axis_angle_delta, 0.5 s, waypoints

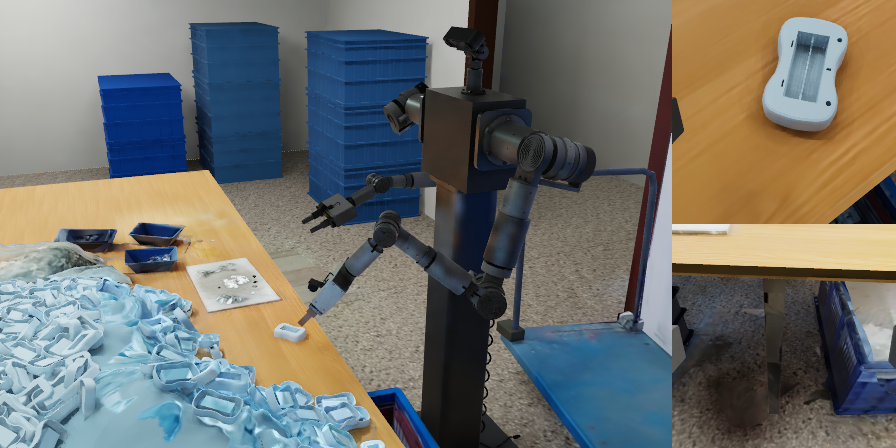R 364 -421 61, 92 0 -40, 1 -100 4, 80. L 582 239 79, 52 -38 -77, -59 -81 0, 80. Camera 1038 1672 867, -33 -88 -34, -94 35 0

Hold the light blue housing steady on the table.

right position: 0.0 0.0 -0.3; rotation: 0.82 0.57 0.08 0.1
left position: 1.0 -2.5 -3.4; rotation: -0.55 -0.56 -0.62 18.6
